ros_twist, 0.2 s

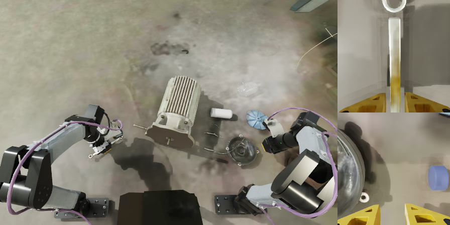R 225 -455 70, 17 10 -98, 30 -95 -5, 17. L 244 245 31, 1 -11 -99, -81 -59 6, 12. Camera -26 -16 886, 45 -2 -89, -2 -100 1

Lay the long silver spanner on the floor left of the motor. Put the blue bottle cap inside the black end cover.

right_twist: {linear: {x: 0.039, y: -0.075, z: -0.030}, angular: {x: -0.04, y: -0.01, z: -0.03}}
right_gripper: {position: 0.048}
left_twist: {linear: {x: -0.020, y: 0.000, z: -0.042}, angular: {x: 0.00, y: -0.07, z: 0.17}}
left_gripper: {position: 0.006}
